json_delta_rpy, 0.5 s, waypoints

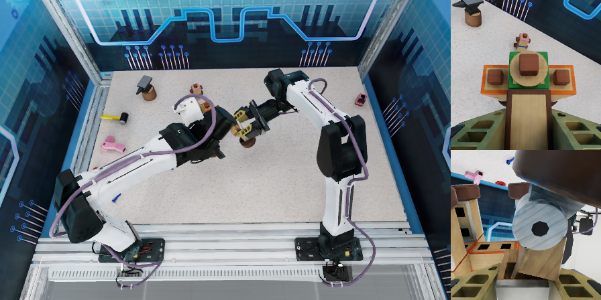R 322 -27 207, -31 87 -39, -91 -39 -14, 31. L 320 79 258, 83 10 -55, 32 -88 33, 31. Camera -165 -2 933, 49 1 -87, -1 -100 -2

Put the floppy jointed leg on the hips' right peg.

{"right": {"position": {"x": -16.5, "y": 19.8, "z": 21.5}, "rotation": {"roll": 3.3, "pitch": -1.4, "yaw": 0.9}, "grip": 0.18}, "left": {"position": {"x": 0.1, "y": 0.1, "z": 0.0}, "rotation": {"roll": -0.4, "pitch": 0.0, "yaw": 0.3}, "grip": 0.19}}
